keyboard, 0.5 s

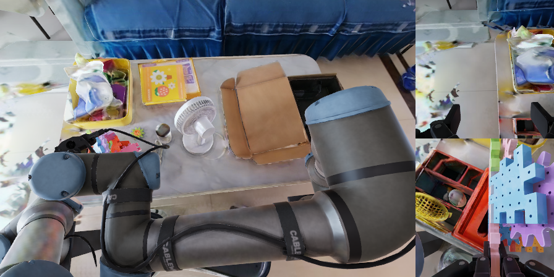R -261 622 135, -16 96 25, 85 0 53, 12. L -604 390 277, -7 86 50, 99 1 12, 88. Camera 827, 7 92 38, 100 -7 0

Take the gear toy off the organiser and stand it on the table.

R> d15 r20 w1 q2 x12 L> d26 f7 s4 k4 q6 l2 x5
